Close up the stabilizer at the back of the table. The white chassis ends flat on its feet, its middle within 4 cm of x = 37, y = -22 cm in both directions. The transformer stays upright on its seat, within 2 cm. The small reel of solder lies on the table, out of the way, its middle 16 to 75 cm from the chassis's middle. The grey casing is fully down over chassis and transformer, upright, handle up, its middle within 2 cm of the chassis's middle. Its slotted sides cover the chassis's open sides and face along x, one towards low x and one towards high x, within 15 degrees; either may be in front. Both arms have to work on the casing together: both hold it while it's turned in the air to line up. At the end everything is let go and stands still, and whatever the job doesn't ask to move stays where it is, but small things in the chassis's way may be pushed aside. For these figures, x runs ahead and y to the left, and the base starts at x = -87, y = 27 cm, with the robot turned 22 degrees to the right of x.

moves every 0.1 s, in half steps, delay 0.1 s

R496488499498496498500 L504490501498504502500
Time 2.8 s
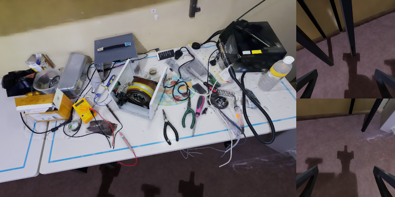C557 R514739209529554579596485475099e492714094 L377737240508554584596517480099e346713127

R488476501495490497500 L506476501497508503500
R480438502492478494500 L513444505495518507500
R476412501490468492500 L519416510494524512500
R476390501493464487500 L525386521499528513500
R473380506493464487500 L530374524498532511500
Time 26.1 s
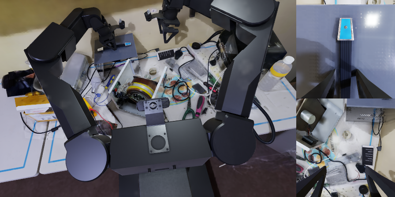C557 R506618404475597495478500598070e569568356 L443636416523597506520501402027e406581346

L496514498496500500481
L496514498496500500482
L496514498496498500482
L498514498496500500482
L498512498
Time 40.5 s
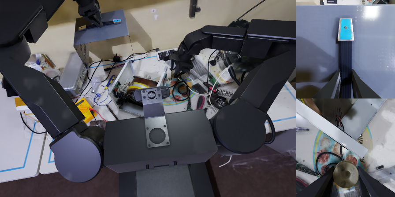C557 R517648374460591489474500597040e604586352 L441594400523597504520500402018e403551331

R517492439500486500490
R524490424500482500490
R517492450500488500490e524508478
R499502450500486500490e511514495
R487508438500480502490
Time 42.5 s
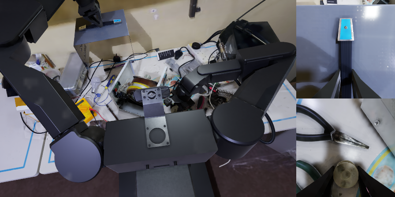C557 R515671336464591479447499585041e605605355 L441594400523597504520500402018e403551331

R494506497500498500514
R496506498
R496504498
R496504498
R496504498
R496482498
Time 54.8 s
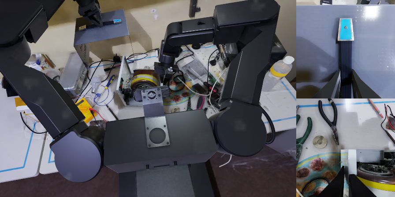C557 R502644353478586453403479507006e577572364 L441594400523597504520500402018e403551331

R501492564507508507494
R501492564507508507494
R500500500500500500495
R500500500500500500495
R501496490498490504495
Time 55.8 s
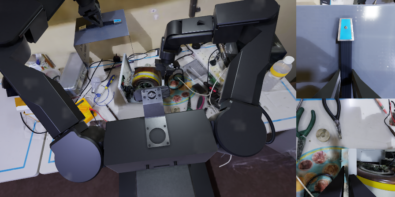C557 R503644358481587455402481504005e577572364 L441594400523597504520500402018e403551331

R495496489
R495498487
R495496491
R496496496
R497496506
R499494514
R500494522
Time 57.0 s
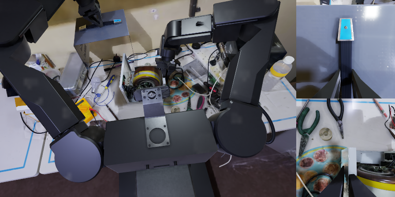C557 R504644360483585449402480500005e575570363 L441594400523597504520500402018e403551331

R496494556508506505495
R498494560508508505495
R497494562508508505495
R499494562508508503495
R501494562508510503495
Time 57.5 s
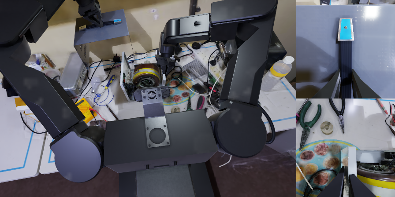C557 R504644366484584449402480498005e573569364 L441594400523597504520500402018e403551331

R501494562508510503495
R503494565508510503495
R506494561508510503495
R504494553508510503495
R505494549508510503495
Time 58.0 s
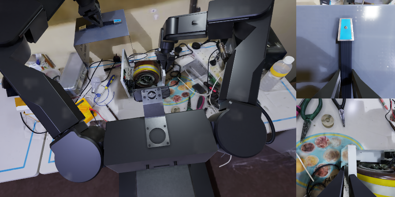C557 R504644372484584449402480497006e571569364 L441594400523597504520500402018e403551331

R507494549508510503495
R507496551508510503495
R507494549508510503495
R507494549508510503495
R507496549508510503495
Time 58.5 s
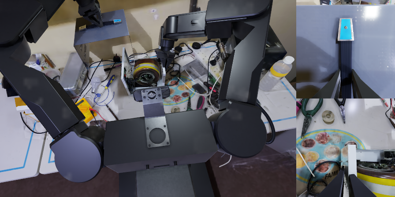C557 R505644375484584449402480497006e570569364 L441594400523597504520500402018e403551331

R505496543508510503495
R506496539508510503495
R506496535506510503495
R506494535506510503495
R506496535506510503495
R505496533506510503495
R507496533506510503495
R505496533506510503495
R499496510502504504519
R491498487497498506519
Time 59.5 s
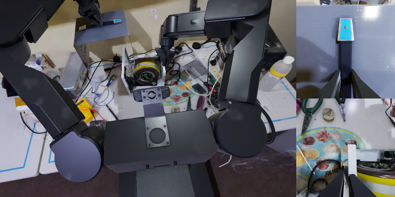C557 R505644377484585450402479497007e570568364 L441594400523597504520500402018e403551331

R496476485497500506515
R501452486499502508500
R501428490510514515500
R499414492516522522500
R496428483518520524500
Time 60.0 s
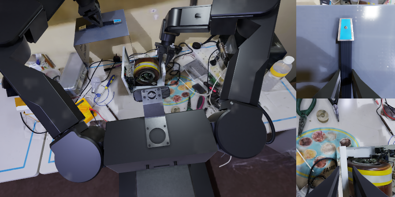C557 R503635377474586456404473504023e574566361 L441594400523597504520500402018e403551331

R490450479518522524500
R489462473516520524507
R489466475516520524507
R488468477518522524506
R490472477516520524500e549504471
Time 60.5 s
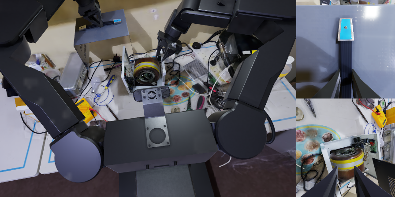C557 R499622375449584482414452518029e589566355 L441594400523597504520500402018e403551331

R490474477516520524500e546500469
R492476477518522520500
R489472475518522520505
R485472474516520520505
R480474476516520520505
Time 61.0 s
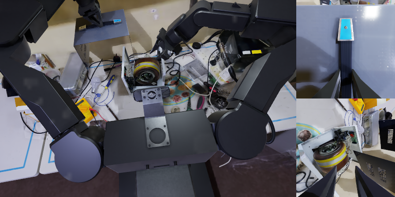C557 R493615373431572509432431526034e597567349 L441594400523597504520500402018e403551331

R476474475516520520500
R475476475518520520500
R471474475518520520500
R463480472516516520500
R455484471516516520500
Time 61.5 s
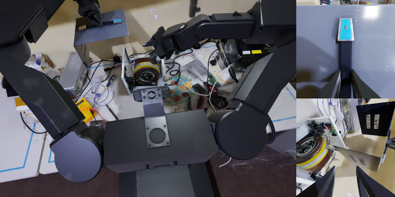C557 R486606374425552540455415527037e597566349 L441594400523597504520500402018e403551331

R445488470514514518500
R441492472514514518500
R438488479516516518500
R434492477514514518500
R434490481514516520500
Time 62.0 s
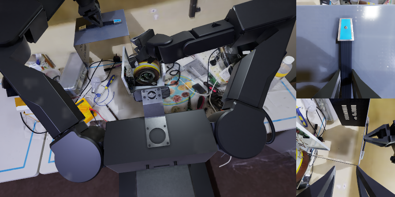C557 R474598374429528565478404518037e582567358 L441594400523597504520500402018e403551331

R433492483514516520500
R431492489514516518500
R430490500514520520500
R438494519508518515500
R449504527501510506500e433496505
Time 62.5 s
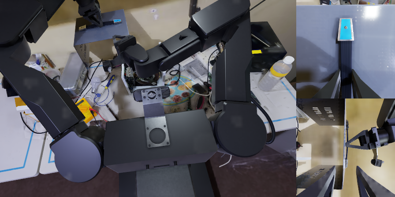C557 R458593372439503579499400503037e556569367 L441594400523597504520500402018e403551331

R466498535503510506500e456490497
R481498524504508502500
R484496516
R488496519
R487498523
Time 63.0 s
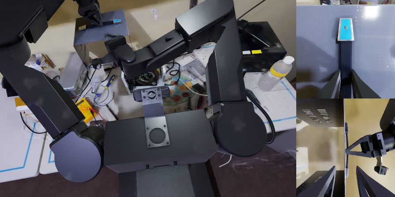C557 R451593378443500582503400502037e546569368 L441594400523597504520500402018e403551331

R488502517e489484493
R491504513e489482493
R493500509
R493498511
R491502513
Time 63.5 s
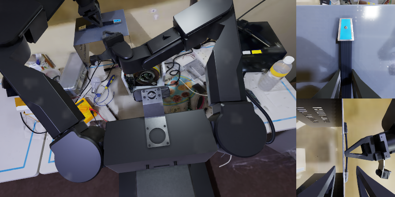C557 R449593381444499583503400501037e545567367 L441594400523597504520500402018e403551331

R493502511
R495504506498500500463e492490495
R498504502498500500463e494490495
R498502500500500498477
R500494500
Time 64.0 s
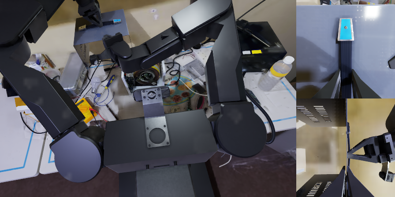C557 R448594383444500583502400501002e544566367 L441594400523597504520500402018e403551331

R500494500
R500494500
R500494500
R500494500
R500494498
R500494500
R500494500
R500494500
R500494500
R500494500
R500494500
R500494500
R500494500
R500494500
R500494500
R500494500
R500494500
R500494500
R500496498
R502494498 L502498500500498500490
R506496499500496500499 L504498498500496500490
R514494500500490500499 L510496499500490500490
R522494498500486500499 L514494498500486500490
R534496498500480500499 L523494494500482500490e489498491
R542498499500476498499 L527494493500480500490e485500490
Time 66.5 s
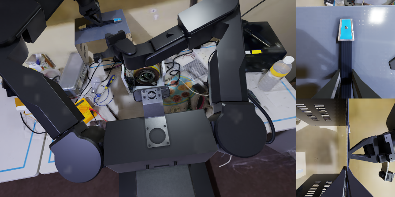C557 R450593384437500578503400502001e551567367 L442593401522597507530500405018e402550329

R549500497500474498499 L535498490498480496490
R551502497500472498499 L537500490498476498490
R551502497500470498499 L536496488500474502490
R550502499500470500499 L536496488500476502490e499492494
R550504503500472500499 L537500490498476502490e498500502
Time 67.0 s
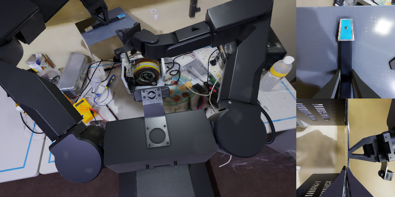C557 R461591386419500559502400502001e573569363 L449591400521597513554500416018e401547326

R550508503498472498499 L539504492498476500490
R547514509498472496499 L535510494496476500490
R545510509498472498499 L533504492498474502490e511494505
R541508510498474498499 L531500491500474502490e510494505
R543508513500474498499 L533502495498474502490
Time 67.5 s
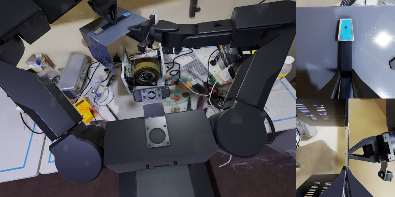C557 R472591388406500534501400502001e590572357 L456591398517597517574499432018e403545325

R543510515500474498499 L535504496498474502490
R541508514500474500499 L533500496500474502490e521492510
R536510516498472500499 L529500493498472502490e517498514
R536512520498474498499 L528506497498472500490
R538514522498476496499 L532508499498474500490
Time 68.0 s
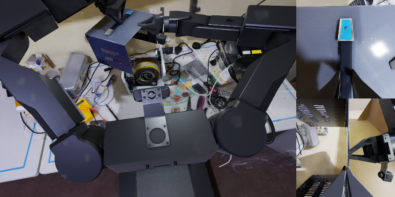C557 R481590390400500507501400502001e597575354 L464590396512597522589499454018e407543326

R536512520498474498499 L530510499496472500490
R534510520500474498499 L530502499498472500490e523506527
R532508522500474500499 L528498497500472502490e521512530
R528512523498474498499 L530506501498472496490
R525514525498474496499 L524512503496470498490
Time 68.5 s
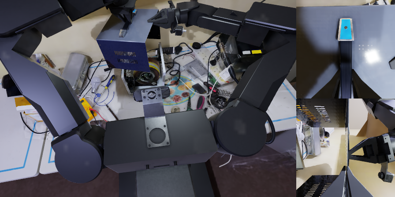C557 R491590393402500480500400501001e598577354 L472590395506597524598500479018e415542329

R520514524498476498499 L522510502496472500490
R518512524498480498499 L520506502496474500490e527512529
R514508522498484498499 L516502504496478498490e519514528
R514512522498490496499 L515506508497482494490
R506516517498494498499 L508508505496486498490
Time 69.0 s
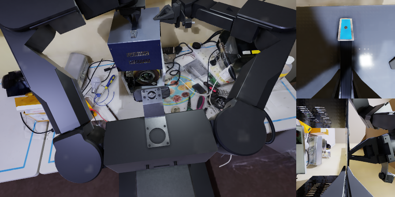C557 R496590396409500459499400501001e593578358 L478590394500597525600500500018e422542333

R502516514498498498499 L503508506496490498490
R499514510496500498529 L499508506494494497490
R497514508496502498529 L497508506494496497490
R497518506496502496521 L495506508
R496520504496500496500 L495504508
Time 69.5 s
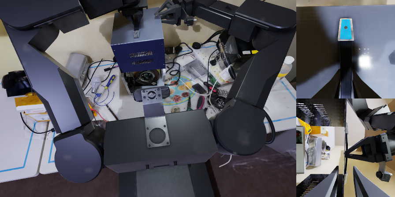C557 R498589398410500456500400500027e592578359 L479590393500597524600499504018e424542334

R496520504496500496500 L495504508
R496522504494500495500 L497504508
R494522501494500495500 L497504508
R494522501496500496500 L495504506
R494520499496500496500 L496502504
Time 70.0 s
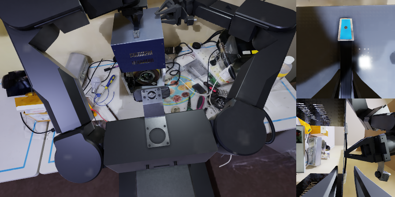C557 R498589398410500456500400499028e592578359 L479591394500597524600499505018e424542334

R502522504494500495500 L498502504
R509522507494500495500 L498502504
R526524519494502495500 L498508504
R536526522496502496500 L498510504
R530526523496504496500 L498510504
R530530523495506493500 L500510502
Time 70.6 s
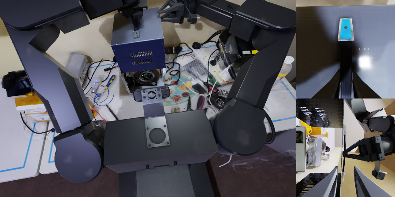C557 R501588399411500454501400498028e592579359 L479591394500597524600499505018e424542335

R528532519493504493500 L500510500
R528532519494504495500 L500512500e493512513
R524532519494506495500 L500512498e493512513
R522534516493506493500 L502510498
R515534512493504493500
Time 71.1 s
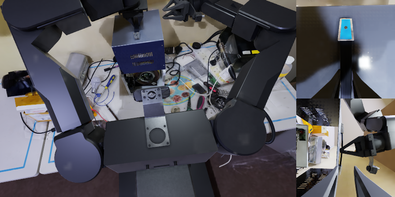C557 R506588402411500455501400498029e593579358 L479594395499597523600499506018e424544336

R517532514494504495500e508518503
R519534512494502495500e508520503 L500502500
R521530514492504497500
R515526512492504495500
R509524509494504495500
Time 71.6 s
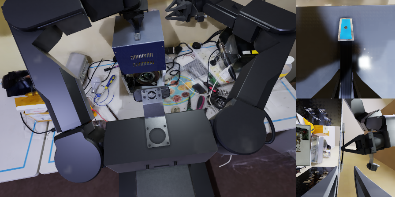C557 R509590403411500455500400499029e594581358 L479594394500597523600499505018e424544337

R507524507494504495500
R506524505494502495500
R506524505494502495500
R505524507494502495500
R505524507494502495500
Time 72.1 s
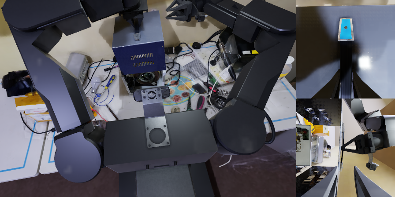C557 R509590404411500455500400499029e594581358 L479594394500597523600499505018e423545337

R505524507494504495500
R504524504494504495500
R504526502494502495500
R504526502494502495500
R504526502494502495500
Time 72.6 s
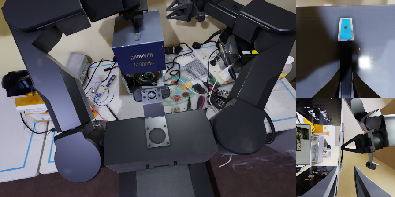C557 R509590404410500455500400499029e594581358 L479594394500597523600499505018e423545337

R504526502494502495500
R504526502494502495500
R504526502494502495500
R504526502494502495500
R504526502494502495500
R504522500494500495500
R502514498
R500508498
R500506500
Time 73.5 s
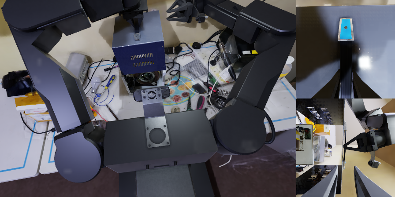C557 R510592405410500456499400500029e595582358 L479594394500597523600499505018e423545337

R500506500
R500504498
R500504500
R500504500
R500504500 L500504496502500502490
R500504500 L503508494504500504490
R500504500 L503512492504502504490
L505514494504502504490
L504510496
L504510498
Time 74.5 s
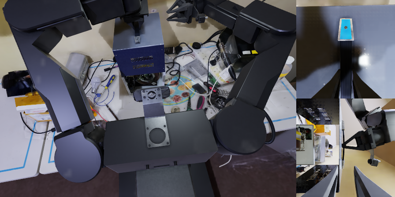C557 R510592405410501456499400501029e595582358 L479597393498597525600501506018e423545337

L504510498
L504512498
L504514498
L502512500
L502510500
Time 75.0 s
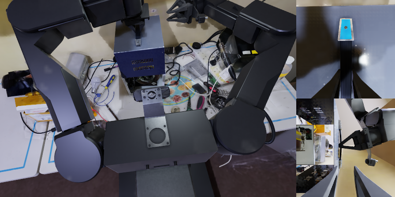C557 R510593405410501456499400501029e595582358 L479600393497597526600501506018e423547339

L502510500
L500512500
L500512498
L500512498
L502510500
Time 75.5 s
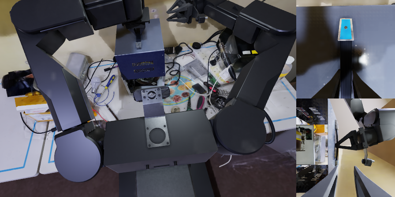C557 R510593405410501456499400501029e595582358 L479603393497597525600501506018e422549340

L502510500
L500512500
L500512500
L500510498
L502510498
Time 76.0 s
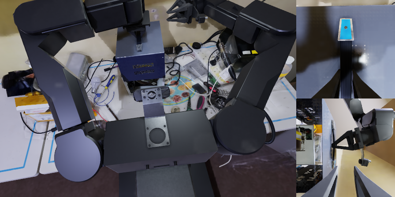C557 R510593405410501456499400501029e595582358 L479606393497597525600501506018e422551342

L502512500
L502512500
L500512498
L500510498
L500510500
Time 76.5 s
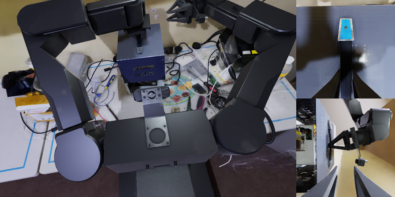C557 R510593405410501456499400501029e595582358 L479609393497597525600501506018e421553344

L502512500
L502512498
L502510498
L502510498
L500512500
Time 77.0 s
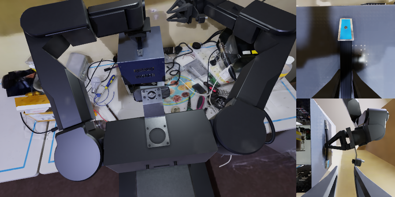C557 R510593405410501456499400501029e595582358 L479612393497597525600501506018e421556345

L502512498
L502512498
L502510498
L502510498
L502512498e497516512
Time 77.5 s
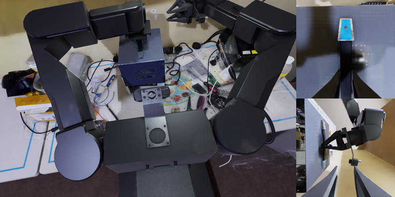C557 R510593405410501456499400501029e595582358 L479616393497597526600501506018e420558347

L502512498
L502514496
L500512498
L502510498
L502510498
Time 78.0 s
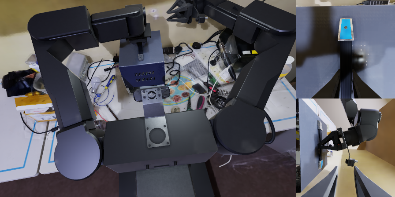C557 R510593405410501456499400501029e595582358 L479619394497597526600501506018e420562349

L502512498
L502512498
L502510496
L502510496
L502512498
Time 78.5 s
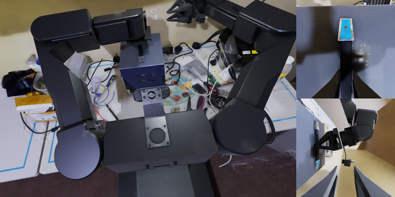C557 R510593405410501456499400501029e595582358 L479622393497597525600501506018e419564350

L502512498
L502512498
L502510498
L502508498
L502512498
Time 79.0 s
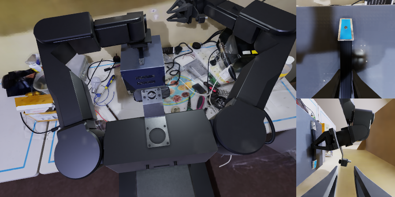C557 R510593405410501456498400501029e595582358 L479625394497597525600501506018e419567352

L502512498
L502512498
L502510498
L502510498
L502510498
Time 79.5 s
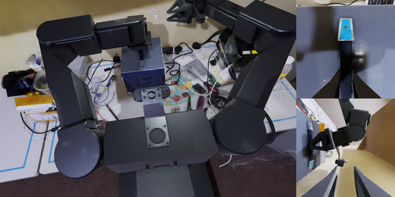C557 R510593405410501456498400501029e595582358 L479628394497597525600501506018e419569353

L502512498
L502512498
L502510498
L502510498
L504510498
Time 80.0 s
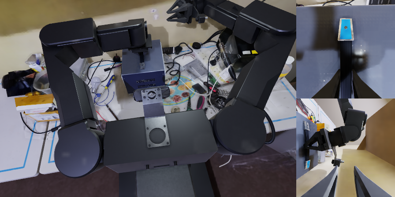C557 R510593405410501456498400501029e595582358 L479632394497597525600501506018e419572354

L504510498
L502510498
L504510498
L502510498
L502514498
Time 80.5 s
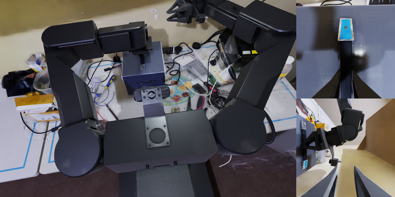C557 R510593405410501456498400501029e595582358 L479634393497597526600501506018e418574355

L502518498
L502520498
L500524498
L500500500500500500490
L500500500
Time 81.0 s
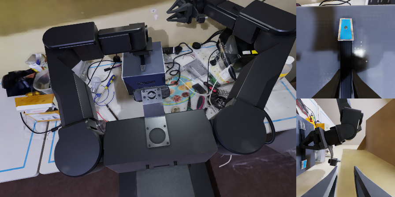C557 R510593405410501456498400501029e595582358 L480635393498596527600501505018e418576355

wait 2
L500506500
L500510500
L500516500
L500518500
L500520498
L500522496
L500522496
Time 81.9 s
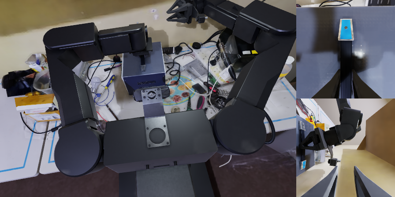C557 R510593405410501456498400501029e595582358 L480635394498596528600500506018e418577356

L500522496
L500522496
L500522496
L500522496
L500522496
L500522496
L500522496
L500512498498500502527
L500500498500500500527
L500502498498500500523
L498504496498500502505
